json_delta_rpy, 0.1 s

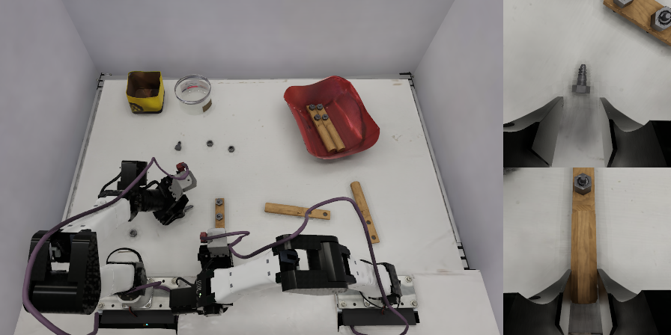R 99 101 21, 87 3 -49, 6 -100 4, 27. L 231 224 40, 35 -57 -74, -85 -53 1, 42. Camera -164 18 978, 49 0 -87, -1 -100 0

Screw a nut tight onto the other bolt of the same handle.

{"right": {"position": {"x": -0.3, "y": 0.0, "z": 0.1}, "rotation": {"roll": 0.0, "pitch": 0.3, "yaw": 0.0}, "grip": 0.00}, "left": {"position": {"x": 0.3, "y": -0.3, "z": 0.5}, "rotation": {"roll": -0.1, "pitch": 0.0, "yaw": 0.1}, "grip": 0.47}}
